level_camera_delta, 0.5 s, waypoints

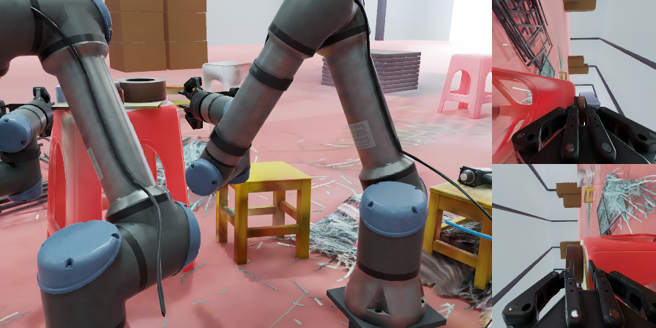R -169 207 1275, -53 0 85, 0 100 -1, 30. L -528 224 1255, -13 -1 99, 0 -100 -1, 9. Camera 730, 0 29 96, 100 0 0

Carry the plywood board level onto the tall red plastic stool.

R506495501500500499501 L494502510500500500491
